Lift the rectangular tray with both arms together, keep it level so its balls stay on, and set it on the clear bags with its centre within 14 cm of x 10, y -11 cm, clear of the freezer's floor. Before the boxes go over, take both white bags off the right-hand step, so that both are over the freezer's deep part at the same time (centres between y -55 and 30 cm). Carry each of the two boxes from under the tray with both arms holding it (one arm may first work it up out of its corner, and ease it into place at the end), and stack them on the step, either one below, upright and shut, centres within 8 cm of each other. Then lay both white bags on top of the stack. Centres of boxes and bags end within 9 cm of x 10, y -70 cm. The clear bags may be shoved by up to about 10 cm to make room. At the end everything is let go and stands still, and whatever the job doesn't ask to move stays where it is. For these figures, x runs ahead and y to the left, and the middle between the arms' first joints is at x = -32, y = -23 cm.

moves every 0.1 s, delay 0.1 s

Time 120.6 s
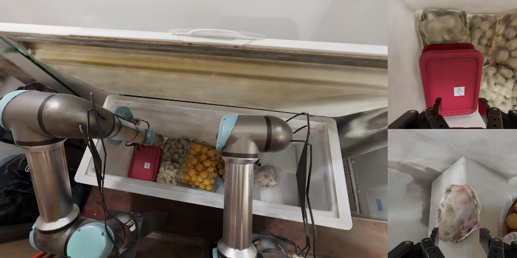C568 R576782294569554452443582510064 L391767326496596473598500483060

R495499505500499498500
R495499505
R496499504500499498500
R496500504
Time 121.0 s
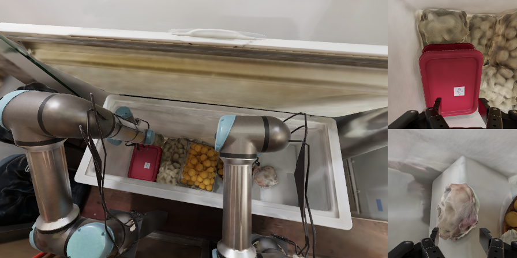C568 R575782295570553453444582509064 L391767326496596473598500483060

R496500504500499498500
R496500504
R496500504500499498500
R497499504
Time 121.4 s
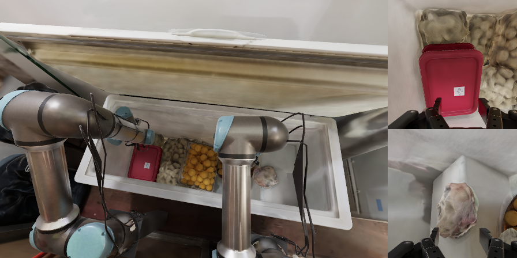C568 R574782296571552453445583509064 L391767326496596473598500483060

R497499504501499498500
R497499504
R497500504
R496500504501499498500
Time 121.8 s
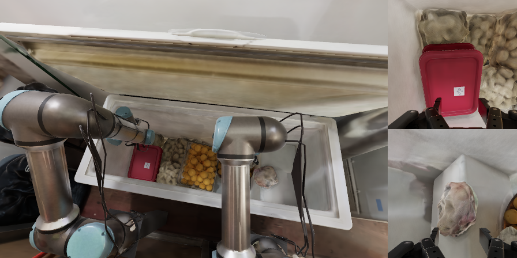C568 R573782297573551454447584509064 L391767326496596473598500483060

R497500503
R498500502
hold
hold
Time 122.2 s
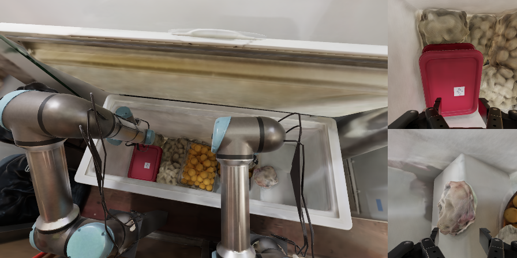C568 R573782297573550455448585509064 L391767326496596473598500483060

hold
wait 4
R502504496498502498500
R505508493497504496500
R507512490496506494500
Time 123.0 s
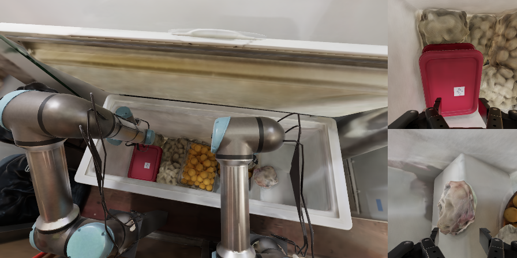C568 R572782297574550454448585509064 L391767326496596473598500483060

R509515488495507493500
R510516487495508492500
R510517486495508492500
R510517486494509492500
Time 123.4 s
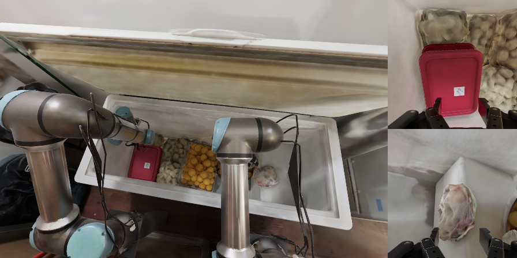C568 R574785295574544449454588508064 L391767326496596473598500483060

R510517486494508492500
R512516485495508492500
R513515485495507493500
R514514484496506493500
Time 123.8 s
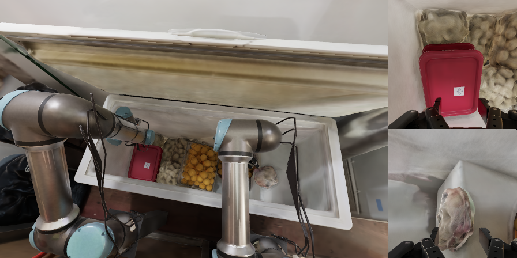C568 R576789291573536442460591507064 L391767326496596473598500483060

R513513485496506494500
R515510484497504496500
R516508484498503497500
R515506486
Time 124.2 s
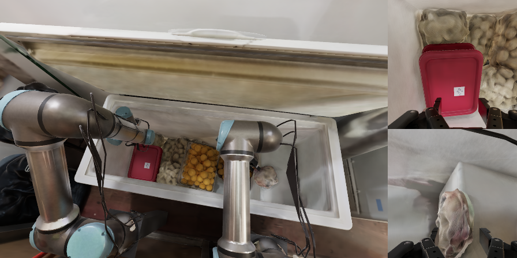C568 R580792288572531437465594506064 L391767326496596473598500483060

R515505486
R516504485
R514503487
R510502490
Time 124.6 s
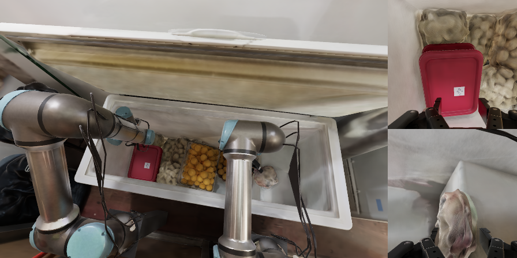C568 R583794284571530437466594506064 L391767326496596473598500483060

R507501494
R504501496500500500460
R502501498500500500460
R501500499500500500460
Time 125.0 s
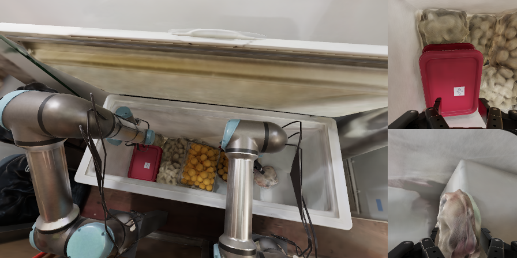C568 R585794283571529437466594506064 L391767326496596473598500483060

hold
R500500500500500500460
R500500500500500500463
R500500500500500500468
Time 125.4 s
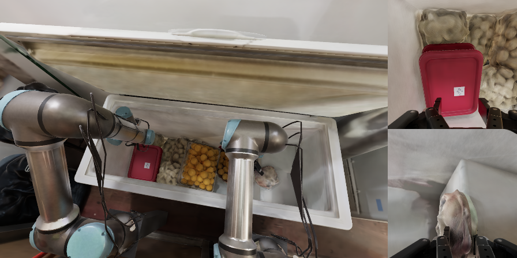C568 R585794282571529437466594506032 L391767326496596473598500483060

R500500500500500500468
R500500501500500500468
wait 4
R498496500
R497492500
R495487500
R492482501
R491479502500500501470
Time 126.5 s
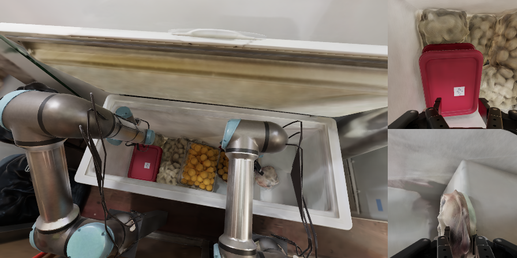C568 R585793282571529436466594506030 L391767326496596473598500483060

R492482502500500501471
R490484503501500501471
R487485503501500502471
R484486504501500503490
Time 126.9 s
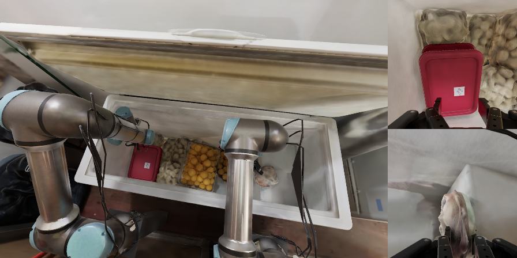C568 R583789283571530436466594506029 L391767326496596473598500483060

R481485504501500503490
R481486504501500503490
R483488504501499503490
R485489503
